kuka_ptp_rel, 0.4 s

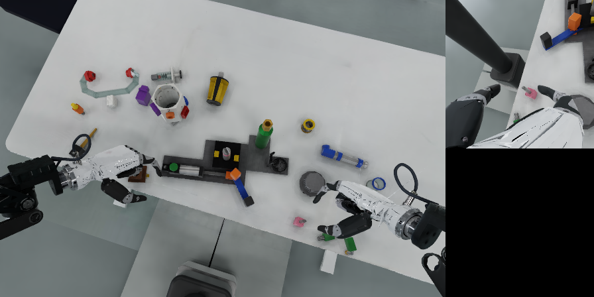R joints 75 -52 -14 84 -50 24 7, 346 -175 129, -48 54 -69, 87 35 -34, 50, tips 0 94 197, -1 172 206, -11 117 143, -31 122 144, -48 129 144. L joints -78 54 50 -110 52 39 -13, 279 178 90, -13 -76 -64, 98 -18 1, 53, tips 26 92 198, 28 172 208, 31 119 145, 50 121 142, 66 128 140. Camera 241 -21 760, 25 12 -96, 36 -93 -2

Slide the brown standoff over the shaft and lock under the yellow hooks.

R: GRIP(54.7)
L: PTP_REL {A1 -7.85, A2 -2.39, A3 2.94, A4 12.87, A5 26.26, A6 -7.49, A7 -5.78}
L: GRIP(58.5)
